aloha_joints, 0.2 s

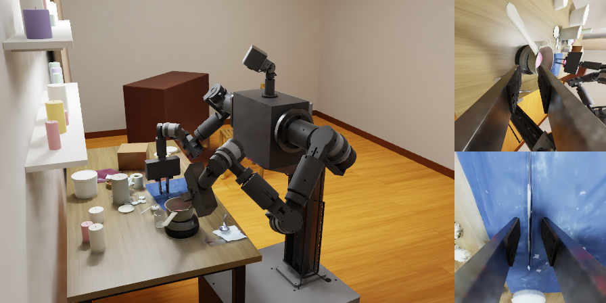R joints 132 -66 44 103 49 -113 -35, 405 -361 17, 0 1 -100, -100 4 0, 25. L joints -131 -76 122 -106 -70 94 -59, 484 157 207, 0 -70 -72, 0 -72 70, 19. Torso joints 503. Base. Head -32 60. Camera 974 1346 861, -44 -83 -34, -88 47 0
[-2.289, -1.320, 2.124, -1.856, -1.222, 1.645, -1.025, 0.23, 2.310, -1.157, 0.769, 1.791, 0.860, -1.971, -0.606, 0.29, 0.503, 0.000, 0.000, 0.000, -0.550, 1.048]

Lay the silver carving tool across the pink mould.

[-2.289, -1.320, 2.124, -1.856, -1.222, 1.645, -1.025, 0.23, 2.306, -1.157, 0.769, 1.791, 0.856, -1.965, -0.607, 0.28, 0.503, 0.000, 0.000, -0.001, -0.548, 1.046]
